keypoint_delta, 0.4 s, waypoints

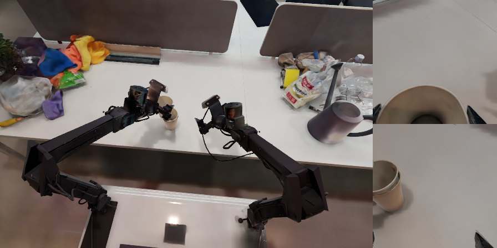R 92 708 486, -53 52 67, 78 0 62, 87. L -76 664 518, 52 52 67, 79 -1 -61, 73. Camera 871, 2 85 53, 100 -2 0

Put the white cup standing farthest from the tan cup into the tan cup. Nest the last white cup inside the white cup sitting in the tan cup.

R500500500496500498503500504 L520513511495497511499498501
